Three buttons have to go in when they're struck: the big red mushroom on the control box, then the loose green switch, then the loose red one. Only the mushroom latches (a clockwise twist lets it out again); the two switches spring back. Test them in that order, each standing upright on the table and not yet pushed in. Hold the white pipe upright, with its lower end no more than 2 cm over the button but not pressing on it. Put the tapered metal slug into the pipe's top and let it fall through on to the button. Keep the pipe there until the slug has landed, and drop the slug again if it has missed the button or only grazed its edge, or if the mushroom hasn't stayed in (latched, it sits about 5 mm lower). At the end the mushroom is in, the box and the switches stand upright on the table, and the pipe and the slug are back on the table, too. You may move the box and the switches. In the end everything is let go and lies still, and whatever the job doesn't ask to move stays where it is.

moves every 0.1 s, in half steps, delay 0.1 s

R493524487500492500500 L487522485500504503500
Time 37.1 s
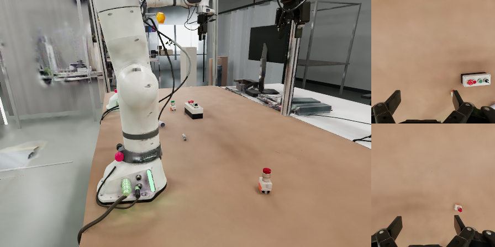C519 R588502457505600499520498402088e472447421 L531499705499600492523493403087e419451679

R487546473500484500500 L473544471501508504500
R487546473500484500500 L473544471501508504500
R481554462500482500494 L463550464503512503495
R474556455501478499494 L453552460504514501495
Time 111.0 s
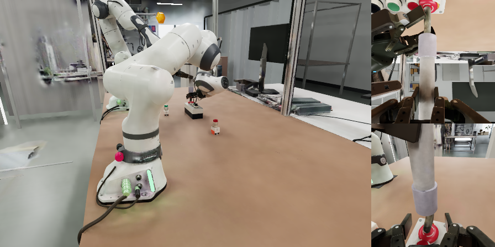C519 R507587632450538578584500554044e508506483 L510554630591530529470500595027e380448655

R501498499501500501460
R499498499501500501473
R499498499501500501481
R499498499501500501485
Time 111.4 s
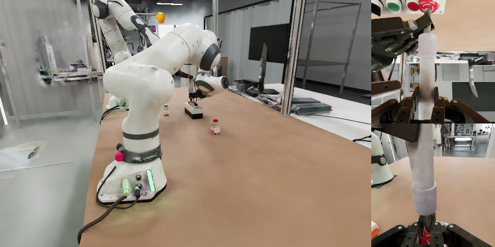C519 R508587632450538578584500554015e508506483 L510554630591530529470500595027e380448655

R499496499501500501485
R497496500501500501485
hold
hold
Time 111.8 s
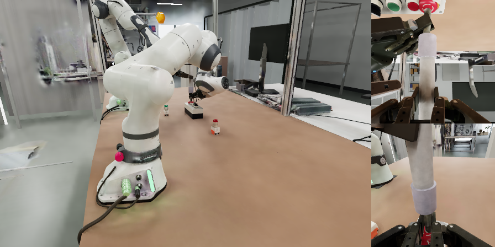C519 R508587632450538578584500554015e508506483 L510554630591530529470500595027e380448655

hold
hold
R499486499 L500472500
R499474499 L500446500
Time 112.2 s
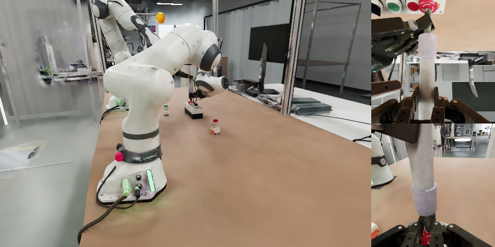C519 R507587632450537578584501554015e508506483 L510554631591531529470500595027e378449655

R510460484 L500416497
R519450469 L498392493
R521452464 L497402492500504494490
R517450439497494497490 L484430490501502493490
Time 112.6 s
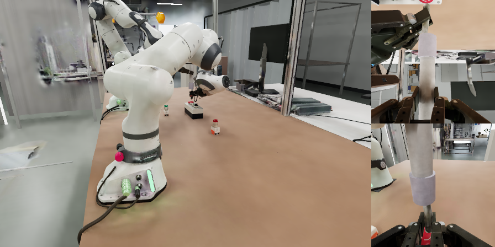C519 R510582632450536579585500553015e509504481 L511543631590532530469500595027e371450656

R513450421496492496490 L474464489501498496490
R510450409496490496490 L469490492
R493440412494484494490 L455518489501494501490
R474430417494478494490 L442534488503492500490
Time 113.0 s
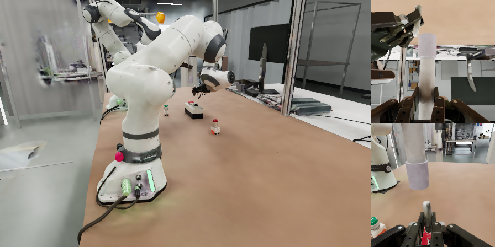C519 R513575624447535577583501556015e512496476 L508538629590532530468501595027e363452657

R460424426493476493490 L433540488504488499490
R451424433493474493490 L429542487504488496490
R445424436490476493490 L429542487506488494490
R447428440489476495490 L432542487504488496490
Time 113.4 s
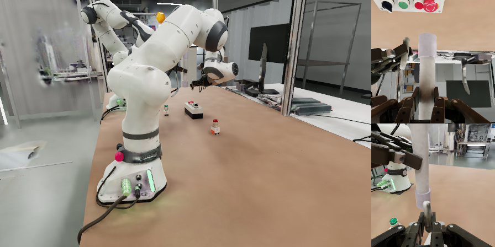C519 R507562617438535570574498567015e511487471 L498545626588532535462500593027e361453657

R444430443489478495490 L435546487503488497490
R444430446489478495490 L435550484500488497490
R444432449489480495490 L439554483500488497490
R441432452490480493490 L437560481500488500490e568476493
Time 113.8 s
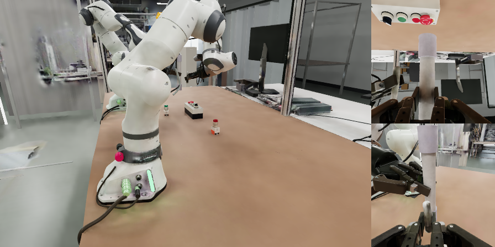C519 R498551612430536561565498576015e508481468 L489549624587529541457500591027e360454657

R441432454490480493490 L437564478499486501490e585472490
R441434457490480493490 L437564476497486503490
R446438459490482496490 L441560469497488503490
R451446464491484494490 L447554468496490504490
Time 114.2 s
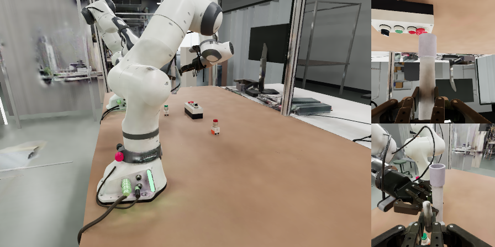C519 R489540608424538552556498583015e504476466 L480556623585528546453499588027e364452655

R461456468491488494490 L456548471496490504490
R470464474491490494490 L464542477496490504490e604478481
R477472478491494494490 L473536479496490504490
R483476481491494494490 L476534482496490504490
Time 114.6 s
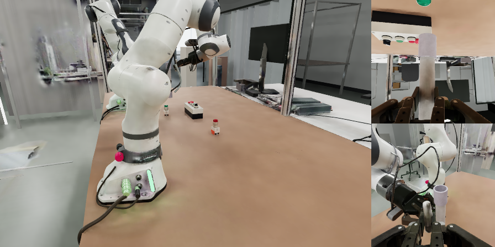C519 R483534605420538547550498587015e502473464 L474560621583527548450499587027e372450653

R486480483491496494490 L478530482496492504490
R488482486491496494490 L481528482494494503490
R490482487491498494490 L481524482494494503490
R491480489493498496490 L483520481494496503490
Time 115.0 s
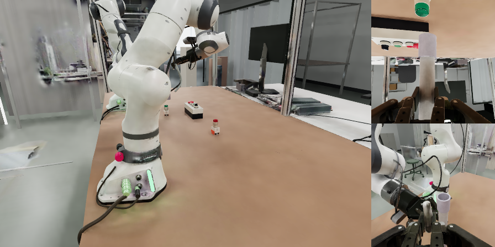C519 R480531604419539544547498588015e501472464 L472563620581528551448498585027e380449652

R491480492493498496490 L484518479496496501490
R494482492493498496490 L487514479494496500490e582496499
R498486493493500496490 L491514480494498500490e574496499
R501490496494502494490 L495512479493498502490
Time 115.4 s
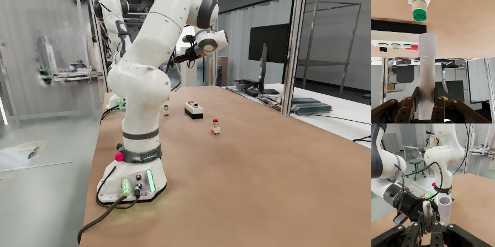C519 R478529603418539542545499589015e501472463 L469565620580528552446497584027e385449651

R504492496494502494490 L500506480493500502490
R504494496494502494490 L501502479493502499490
R504494496494502494490 L501502479493502499490e540498505
R503494497494502494490 L498502482e540498505
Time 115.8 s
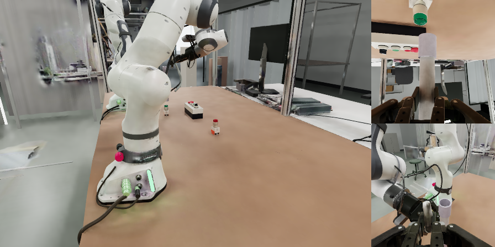C519 R478529603418540542545499589015e501471463 L470565619580529552445499584027e388448651

R503496497496502496490 L498504487
L497506494
R503504500 L499506499
R500508500
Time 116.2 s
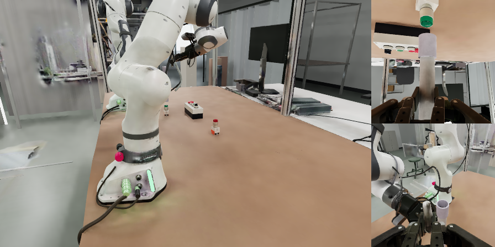C519 R479528602419542542546500589015e500470463 L469566618580531551446500584027e391448652

R500508500
R499504501 L501494499
L501494499
L501494499
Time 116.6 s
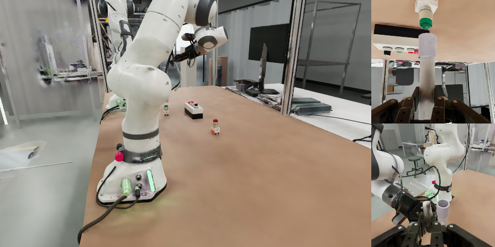C519 R479528602420542542546500589015e499470463 L469566618580531551446500584027e393448652

L501496501
L501496501
L501496501
L501496501
L501496501
R483500517 L500502497
R465498536 L496508493
R453496552 L493516493
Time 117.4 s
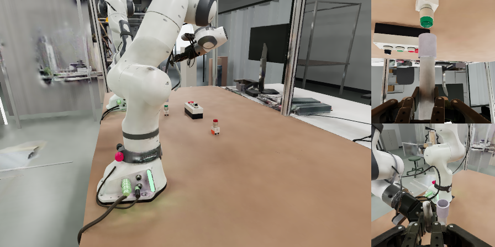C519 R477528603419542541546500589015e499471464 L470564618581528551446500584027e395448652

R450496563 L489528492
R457496564 L487534493499498507490
R473496557 L490532493497498509490
R484500548 L493526496499498507490
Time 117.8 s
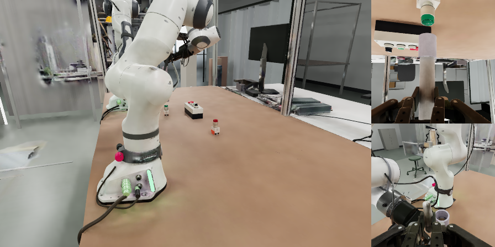C519 R468528609420543541545500589015e497472467 L469566617581527551447501585027e402449652

R492502543 L494520494497498506490
R495504540 L496514496
R495504537 L494512494
R495502534 L496510496
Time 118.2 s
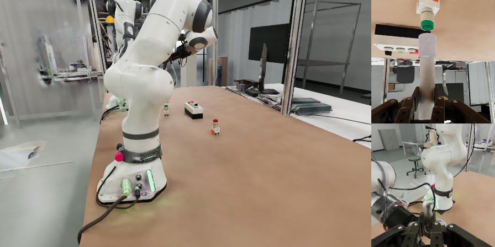C519 R466528612419543541545500589015e496475470 L469567617581529551446500584027e406450652

R495506531 L496508499
R498510528 L497506500
R499512527
R502508524
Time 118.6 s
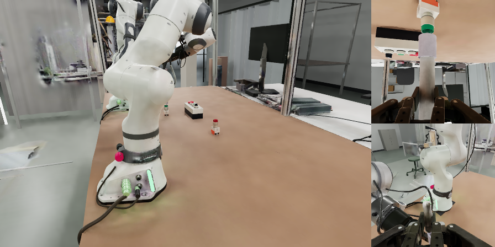C519 R465530614419543541545500589015e496476471 L468569617580530551446500584027e408450652

R505504521
R506500520
R505500518
R505500518
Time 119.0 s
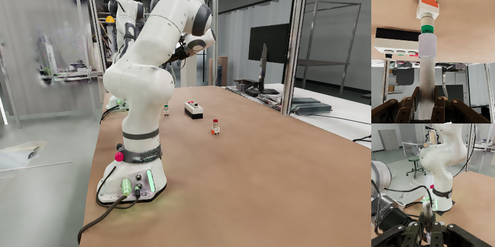C519 R464530615419542541545500589015e497477472 L468569617580530551446500584027e409450651

R505500518
R505500515
R503500511
R502500507
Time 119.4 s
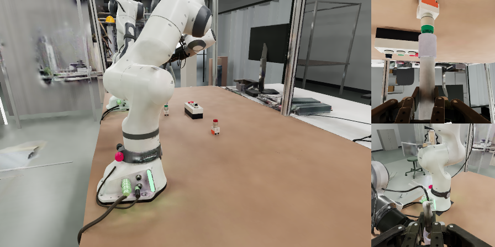C519 R465530616420542542546500589015e497478473 L468569617580530551446500584027e409450651

hold
hold
R497496497
R497496497
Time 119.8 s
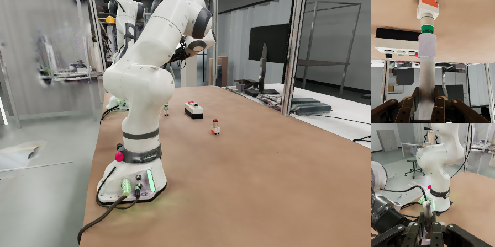C519 R465530617419542542546500589015e497479474 L468569617580530551446500584027e409450652

R497498497
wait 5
R500508497
R500514497
R500514497
R500520497
R499524496
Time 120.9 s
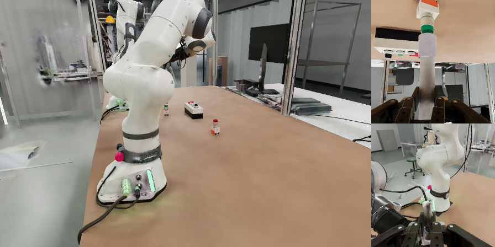C519 R465531617420542542546500589015e497479474 L468569617580530552446500584027e409450652

R499528496
R499524496
R497522494
R497518494
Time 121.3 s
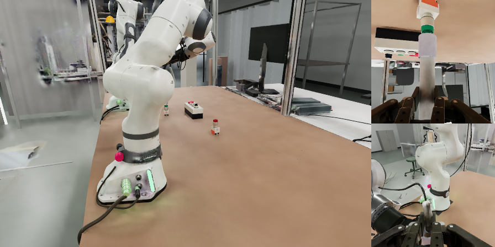C519 R465533617420542542547501588015e497480474 L468569617580530551446500584027e409450652

R497516494501498499528
R497512494501498499528
R497512494503498500528
R499510496503498500517
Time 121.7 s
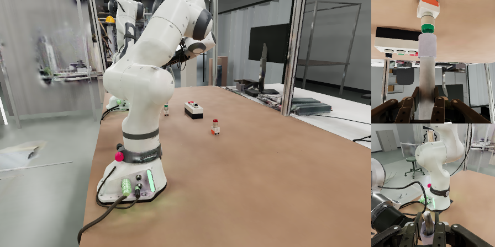C519 R465534617420542542547501588038e497480474 L469568617580530551446500584027e408450652

R499512496
R499510496
R499508496
R500504497
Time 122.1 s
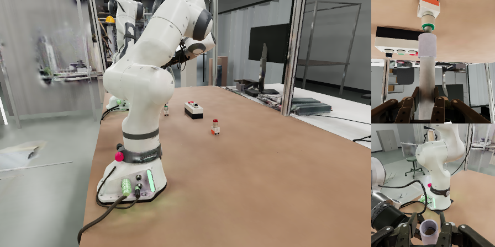C519 R465535617419542542546501589043e498480474 L469568617580530551446500584027e408450652

hold
hold
R501496499
R501496499
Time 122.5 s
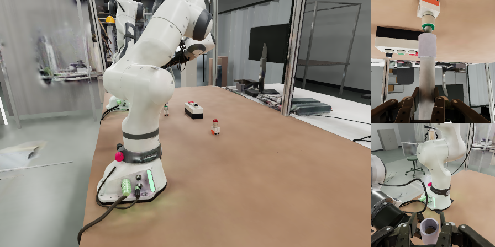C519 R465536617420542542546500589043e498480474 L469568617580530551446500584027e408450652

hold
hold
hold
hold
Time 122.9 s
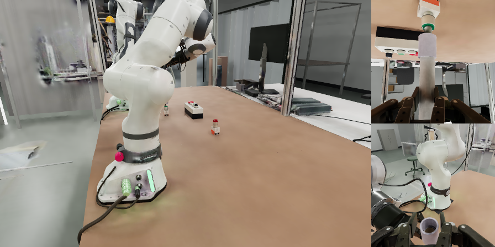C519 R465535617419542542546500589043e498480474 L469568617580530551446500584027e408450652

hold
R524492487500500500508
R550486474500500500508
R570504462500500500518
R577520452499498501511
R567532454499498501510
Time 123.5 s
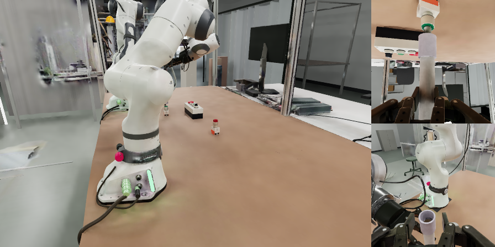C519 R474536614420541543547499588060e501480472 L469568617580530551446500584027e408450652

R539554465 L500494500
R514572480 L500488500
R496588490 L501482501
R492572500499498501500 L500482503
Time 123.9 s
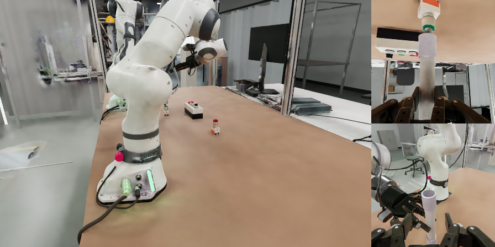C519 R479545609419541542546500589061e504481471 L469568616580531551446500584027e405449652

R496576504 L500476503
R500580508501500501500 L499476504
R499590510 L497474503
R499572510 L500476503
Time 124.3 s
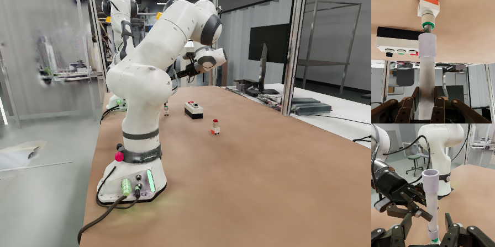C519 R479556609418540542546500589061e507485472 L468567617580532551446500584027e395448652

R499576510500502503500 L501472501
R499580510 L499474501
R497592511 L497476500
R497574511 L497480500
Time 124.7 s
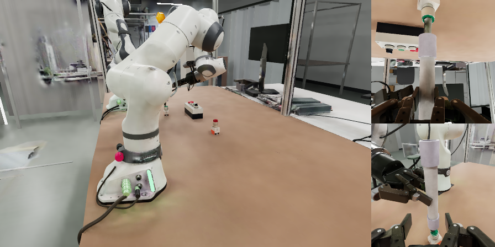C519 R479567608418539543546500589061e509490474 L469564617580530551446500584027e385449652

R497578511500500500500 L497480500
R497584514 L496480501
R497592517501500499500 L496480501
R481590529 L496476501
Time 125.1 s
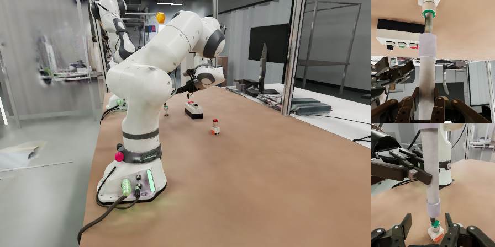C519 R478579608418538543546501589061e510496477 L469561616581530551446500584027e378449653

R467580537500500500500 L496474501
R461564543 L494476503
R460542545 L496482504
R464524543 L494490506
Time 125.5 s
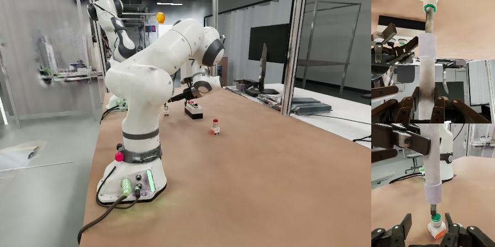C519 R472588610417537543546502589061e510502480 L469558616581529551447501585027e374450654

R471514539 L494496506
R477508536 L494500506
R481508531 L494502506
R486510529 L494502506
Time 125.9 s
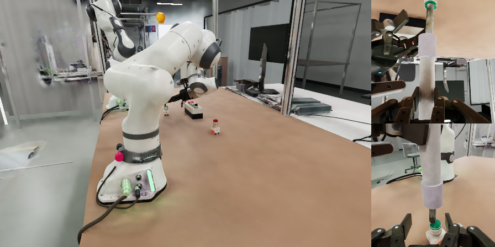C519 R468589613417537542546500589061e508504482 L469557616581529551447501585027e372450655

R488510527 L496502504
R485510527
R484510529
R485510527
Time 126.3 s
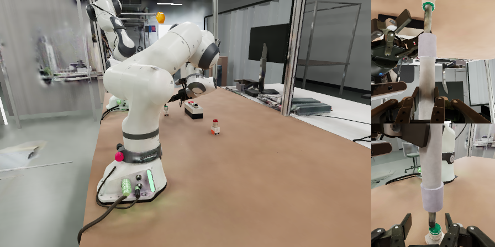C519 R466589614417537542546500589061e507504483 L469557617580530551446500584027e372450655

R491510524
R495508523
R498508520
R499508518
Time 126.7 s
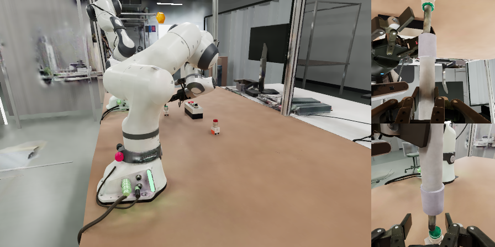C519 R465589615417537542545499589061e506505484 L469557617580530551446500584027e372450655

R499508518
R497508517
R499508513
R500506508
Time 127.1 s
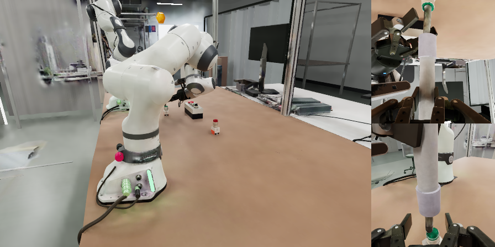C519 R464590617418537543546500589061e505506485 L469557617580530551446500584027e372450655

R503504503
R503502497
R503500494
R501498493
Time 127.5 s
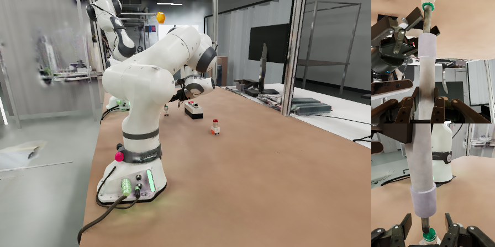C519 R465591618418537543547501588061e505508486 L469557617580530551446500584027e372450655

R501498493
R500498494
R500498494
R500498494
R500498494
R500498494
R497498492
R496500487
R496500487501498499460
R496500487501498499460
R496500487501498499460
